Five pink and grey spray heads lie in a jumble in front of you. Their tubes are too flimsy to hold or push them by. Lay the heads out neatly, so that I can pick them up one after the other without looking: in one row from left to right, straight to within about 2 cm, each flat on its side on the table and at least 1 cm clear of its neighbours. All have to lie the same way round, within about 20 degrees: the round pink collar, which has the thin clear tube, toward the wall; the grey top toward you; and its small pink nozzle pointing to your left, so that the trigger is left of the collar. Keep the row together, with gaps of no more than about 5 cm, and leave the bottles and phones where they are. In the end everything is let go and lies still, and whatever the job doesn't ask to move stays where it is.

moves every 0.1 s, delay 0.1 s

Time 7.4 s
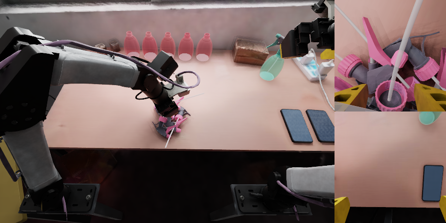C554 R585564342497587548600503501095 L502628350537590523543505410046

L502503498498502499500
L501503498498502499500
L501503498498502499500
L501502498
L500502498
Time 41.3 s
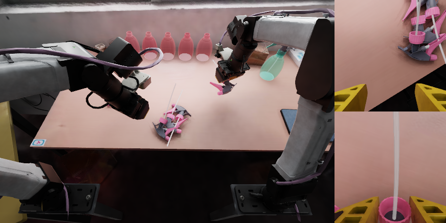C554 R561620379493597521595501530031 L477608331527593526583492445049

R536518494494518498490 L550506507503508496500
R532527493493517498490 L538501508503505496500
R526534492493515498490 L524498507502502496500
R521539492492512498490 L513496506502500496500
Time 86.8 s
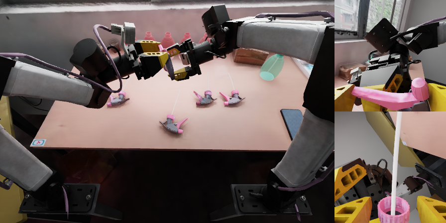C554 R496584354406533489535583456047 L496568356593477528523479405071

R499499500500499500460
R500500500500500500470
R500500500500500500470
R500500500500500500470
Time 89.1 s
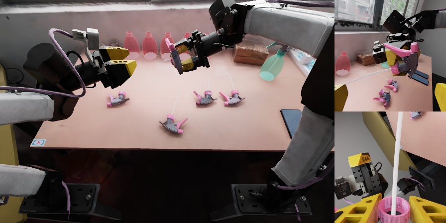C554 R502582357410542490543584466031 L470570349590489542538475411089

R512539512506500478490 L482522491490500508500
R512540515509500475490 L495520494492503505500
R510543516510499473490 L503517497494504503500
R510546515511499472490 L503512498496503502500
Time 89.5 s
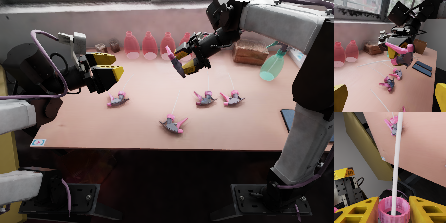C554 R505590361420560495559577474031 L465573347590497544541472413089

R511547516511499471490 L503509499497503501500
R512547517511500471490 L503508499498502501500
R513546519512500470490 L503506499
R513545519512500470490 L502504500
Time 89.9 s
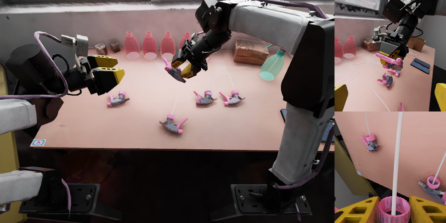C554 R506599365435576501575564483031 L465574346590499543540471413089

R514544520513500471490
R514544521513500471490
R515543522514501471490
R514543523515501471490
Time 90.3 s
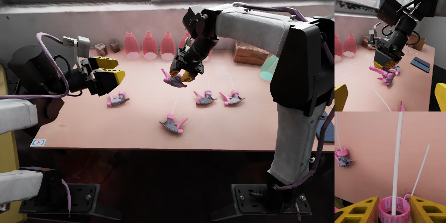C554 R507609368457590510589544492031 L465575347591499542540470414089

R514542523515501471490
R514543522515501471490
R515544519515501471490
R516543516514501473490
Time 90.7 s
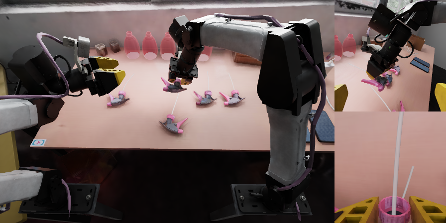C554 R508619373482595524598519500031 L466575346591499542540470413089

R516537512511502478490
R515534510507503484490
R514530509504503490490
R513529506502503493490
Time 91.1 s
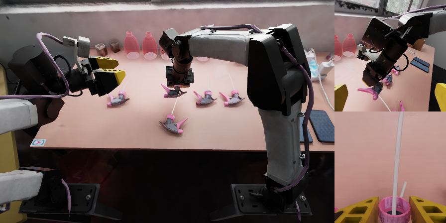C554 R510626376495595532600505502031 L466575346591499542540470413089

R511528503501502494490
R511528503500502494490
R510526503500502494490
R510526502499503495490
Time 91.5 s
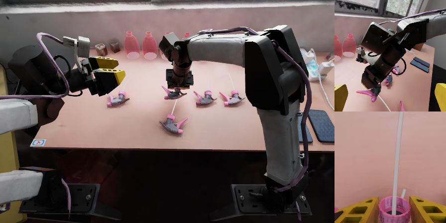C554 R510629376495594533600504502031 L466575346591499542540470413089

R511527500499503495490
R511526499499503495490
R512524499499503495490
R511521500499503495490
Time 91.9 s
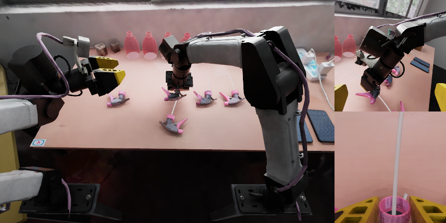C554 R510631376495594533600504502031 L466575346591499542540470413089

R511519500499503495490
R511518500499503495490
R511518500499503495490
R510516499499502495490
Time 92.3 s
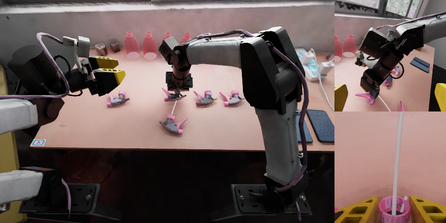C554 R510633377496594534600503502031 L466575346591499542540470413089

R507510499499502497490
R504503501
R501499501
hold
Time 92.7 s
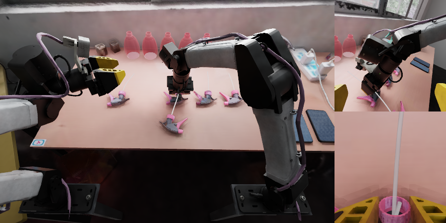C554 R512637376500595533600500501031 L466575346591499542540470413089

hold
hold
hold
R500499500500500500514
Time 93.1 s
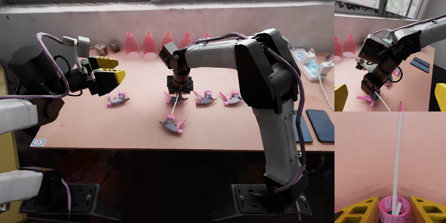C554 R512636376500594533600500500031 L466575346591499542540470413089

R500499500500500500512
R500499500500500500511
hold
hold
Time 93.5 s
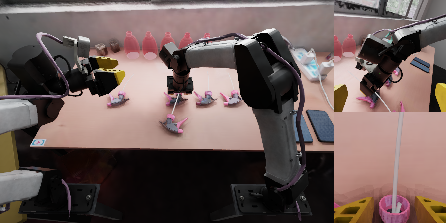C554 R512636376500594533600500500042 L466575346591499542540470413089

hold
R500492499
R500486498
R500476496
R499465496
R495451489498502501500
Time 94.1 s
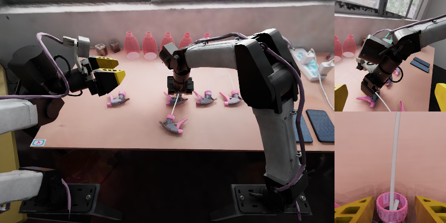C554 R513636375502595531600498500042 L466575346591499542540470413089

R493439482496505502500
R488444469491507503500
R487456456486509503500
R491472455485508502500
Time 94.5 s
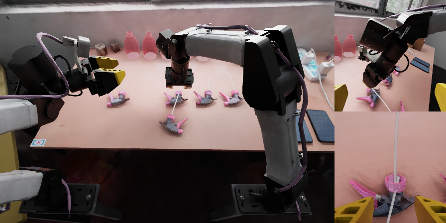C554 R510623372502596528600500495042 L466575346591499542540470413089

R492480453483509501500
R492482455484509501500
R490481459485509502500
R493487468489506502500
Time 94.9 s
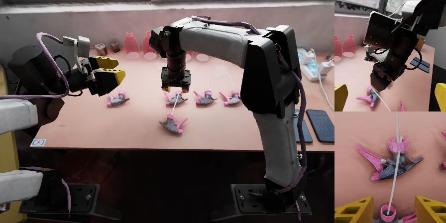C554 R506618359502599513599500486042 L466575346591499542540470413089

R495490471489505501500
R496491474490505501500
R494490475491504501500
R493490478492504501500
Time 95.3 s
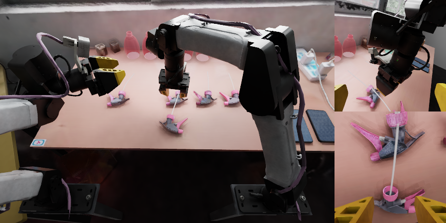C554 R505617354502600506598499481042 L466575346591499542540470413089

R494491480493503501500
R495492482493503501500
R496494483493502501500
R496493483493502501500
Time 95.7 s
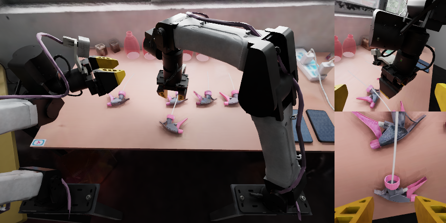C554 R504615350502600501597498478042 L466575346591499542540470413089

R495493484494502501500
R496494486495501500500
R497495489496500500500
R498495491497500500500
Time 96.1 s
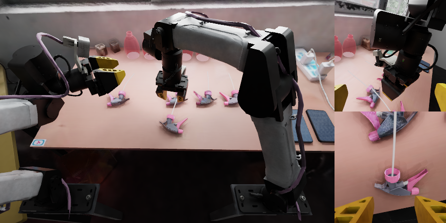C554 R503614347501600498597498476042 L466575346591499542540470413089

R498496492497499500500
R498496493497499500500
R498496493497499500500
R498497494
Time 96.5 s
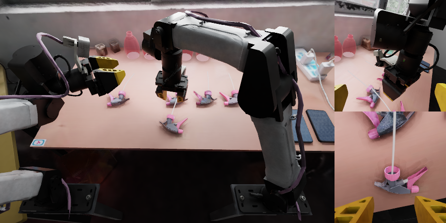C554 R503613346501600497597498476042 L466575346591499542540470413089

R499500495
R500501497
hold
hold
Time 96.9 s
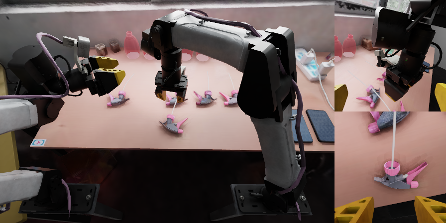C554 R503613345501600495597498476042 L466575346591499542540470413089

hold
hold
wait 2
R500515499500500501507
R500530498500500502507
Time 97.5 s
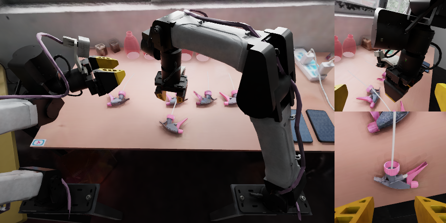C554 R503613345501600495597497476044 L466575346591499542540470413089

R499542497
R496527500502500504500
R492519505505500506500
R492518506505500506500
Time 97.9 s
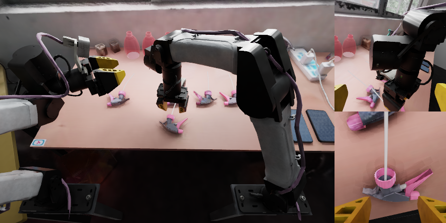C554 R504626343503600492597495476049 L466575346591499542540470413089

R495520503504500505500
R495516503503500504500
R495509503503500504500
R495508503503500503500
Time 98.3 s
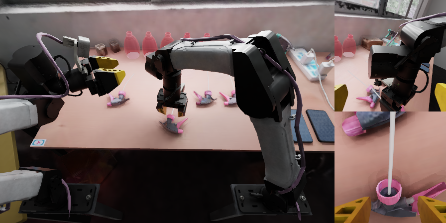C554 R503631343501600493597498476049 L466575346591499542540470413089

R497510501502500502500
R499511499
R499512499
R500511499
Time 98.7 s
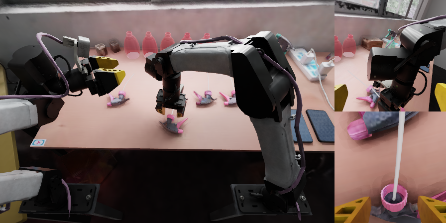C554 R503633343500600494597499476049 L466575346591499542540470413089

R500511499
R500512499
R500512498
R500510499
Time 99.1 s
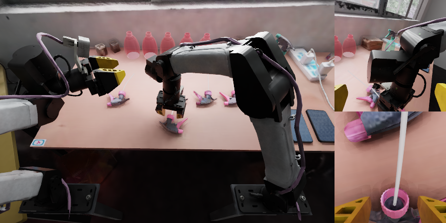C554 R502635344499600495597500476049 L466575346591499542540470413089

R500508498
R501506498
R501505498
R502505498
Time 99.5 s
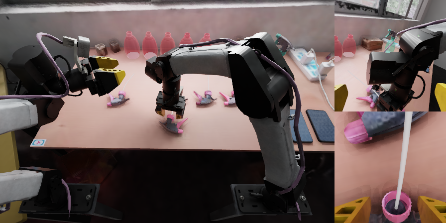C554 R502636344499600495597500476049 L466575346591499542540470413089

R501504498
R500502499
hold
hold
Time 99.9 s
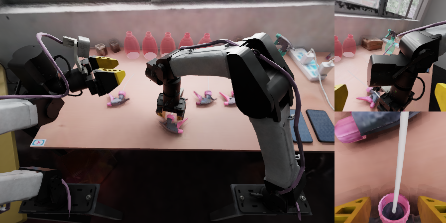C554 R503637343499600495597500476049 L466575346591499542540470413089

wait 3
R500501498
R500503496
R499502496
R499499498
